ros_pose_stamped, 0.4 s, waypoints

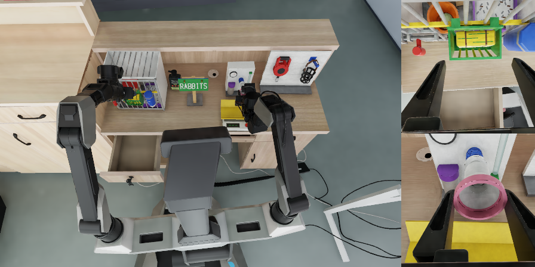R 535 -276 142, 95 -8 -30, -8 -100 0, 46. L 520 259 221, 59 -8 -80, -13 -99 1, 67. Camera -109 -16 997, 46 -3 -89, -10 -100 -2
right_pose: {position: {x: 0.5350, y: -0.2755, z: 0.1415}, orientation: {x: 0.805, y: -0.035, z: 0.591, w: 0.023}}
right_gripper: {position: 0.0455}
left_pose: {position: {x: 0.5204, y: 0.2592, z: 0.2207}, orientation: {x: 0.947, y: -0.059, z: 0.314, w: 0.024}}
left_gripper: {position: 0.0669}

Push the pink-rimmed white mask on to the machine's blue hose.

right_pose: {position: {x: 0.5466, y: -0.2766, z: 0.1379}, orientation: {x: 0.805, y: -0.034, z: 0.592, w: 0.022}}
right_gripper: {position: 0.0000}
left_pose: {position: {x: 0.5205, y: 0.2591, z: 0.2208}, orientation: {x: 0.947, y: -0.060, z: 0.315, w: 0.025}}
left_gripper: {position: 0.0667}
